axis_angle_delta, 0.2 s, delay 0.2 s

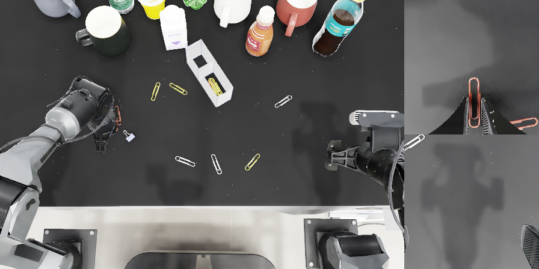R 197 -312 151, 41 -2 -91, -3 -100 1, 98. L 290 214 13, 2 10 -100, 100 -4 1, 9. Camera 54 -5 893, 24 -1 -97, -3 -100 0

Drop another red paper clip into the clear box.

right position: 0.0 0.0 0.0; gripper: 9.8
left position: 0.5 -1.4 2.5; rotation: -0.01 -0.33 -0.94 5.6; gripper: 0.4
